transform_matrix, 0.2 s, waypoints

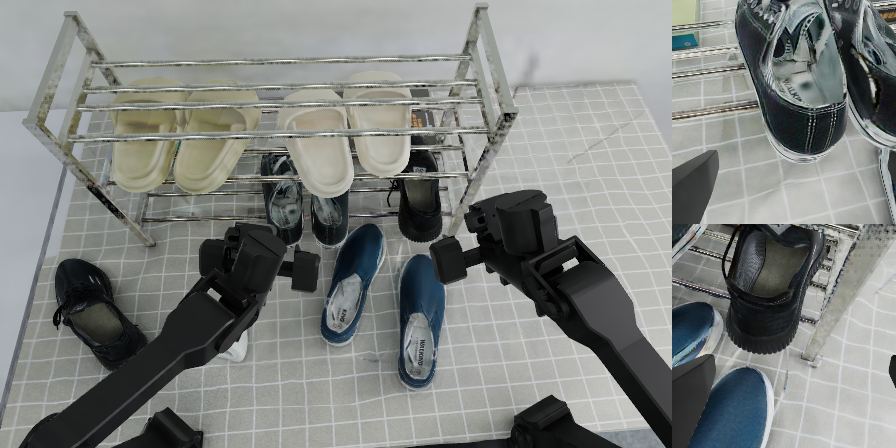R 296 -195 222, 70 13 -70, 27 -96 8, 86. L 307 139 168, 78 -12 -62, -17 -98 -3, 86. Camera -20 37 864, 47 -2 -88, -4 -100 0
right matrix: 0.659 0.267 0.703 0.296 0.246 -0.960 0.135 -0.195 0.711 0.084 -0.698 0.222; gripper: 0.086
left matrix: 0.604 -0.175 0.778 0.307 -0.132 -0.984 -0.119 0.139 0.786 -0.031 -0.617 0.168; gripper: 0.086

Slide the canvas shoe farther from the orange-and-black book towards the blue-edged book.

right matrix: 0.659 0.267 0.703 0.296 0.246 -0.960 0.134 -0.195 0.711 0.085 -0.698 0.222
left matrix: 0.589 -0.179 0.788 0.311 -0.126 -0.984 -0.129 0.126 0.798 -0.024 -0.602 0.170
